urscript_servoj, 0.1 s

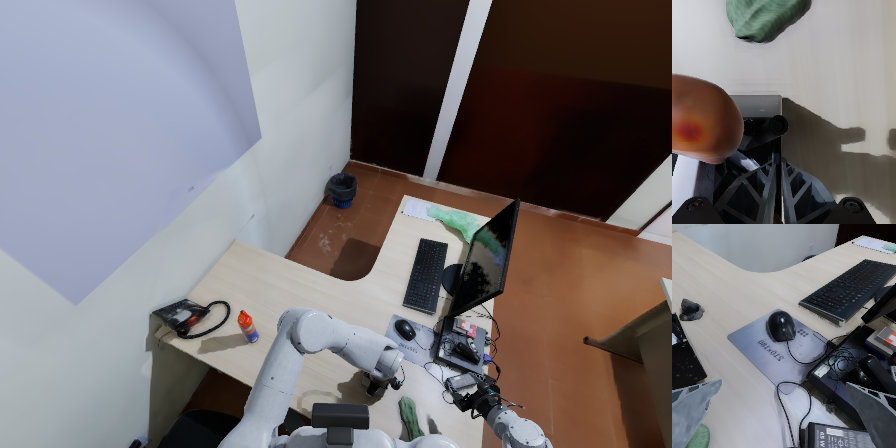R joints 6 50 -32 -120 51 6 34, 254 -400 218, 77 30 -56, 37 -93 1, 82. L joints -17 -108 41 -89 -74 38 -28, 265 -131 111, -1 -1 -100, -85 53 0, 3. Camera -58 8 1298, 68 2 -73, 3 -100 0
servoj([0.0964, 0.8782, -0.5623, -2.1016, 0.8956, 0.0966, 0.5892]) # right
rq_move(1) # right
servoj([-0.2957, -1.8819, 0.7221, -1.5582, -1.2857, 0.6552, -0.4868]) # left
rq_move(246) # left

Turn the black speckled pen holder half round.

servoj([-0.3206, -1.8780, 0.7332, -1.5841, -1.1128, 0.5638, -0.5815]) # left
rq_move(255) # left
